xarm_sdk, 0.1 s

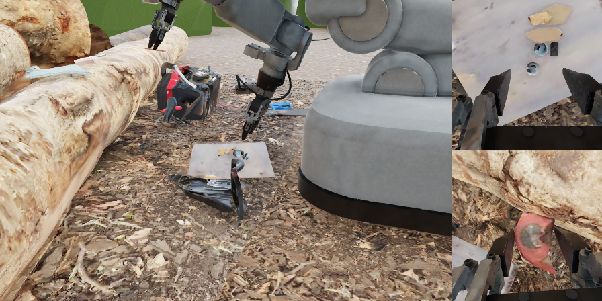R 547 -77 326, 30 34 -89, 73 -68 -2, 49. L 225 -17 98, 34 -2 -94, -5 -100 0, 60. Camera -86 1045 444, 31 -89 -34, -94 -33 0
right.set_servo_cartesian([547.1, -76.5, 326.1, -178.8, -27.0, 46.6])
right.set_gripper_position(407)
left.set_servo_cartesian([224.5, -16.7, 97.6, -180.0, -20.1, -3.0])
left.set_gripper_position(503)

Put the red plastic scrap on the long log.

right.set_servo_cartesian([592.8, -45.2, 350.8, -180.4, -24.6, 52.2])
right.set_gripper_position(315)
left.set_servo_cartesian([224.7, -16.8, 97.7, -179.9, -20.1, -3.0])
left.set_gripper_position(505)
